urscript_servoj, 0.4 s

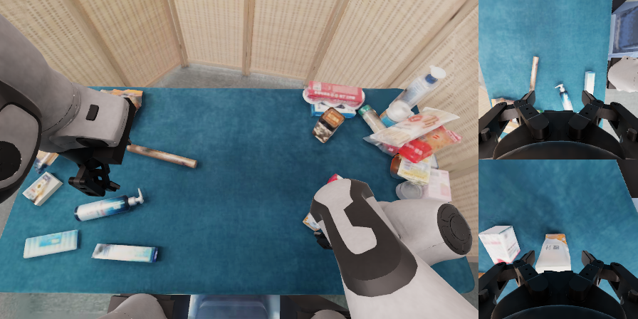R joints -40 -27 55 -175 74 148 28, 288 -233 89, 14 19 -97, -79 61 0, 85. L joints -1 -41 1 -153 0 113 44, 333 245 317, 2 -1 -100, -100 -1 -2, 85. Camera 185 5 743, 38 2 -92, 7 -100 1
servoj([-0.6907, -0.4793, 0.9526, -3.0581, 1.2865, 2.5835, 0.4920]) # right
rq_move(1) # right
servoj([-0.0160, -0.7213, 0.0102, -2.6739, -0.0033, 1.9716, 0.7665]) # left
rq_move(0) # left

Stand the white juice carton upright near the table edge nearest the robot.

servoj([-0.7155, -0.4396, 0.9770, -3.0167, 1.3094, 2.5998, 0.4823]) # right
rq_move(37) # right
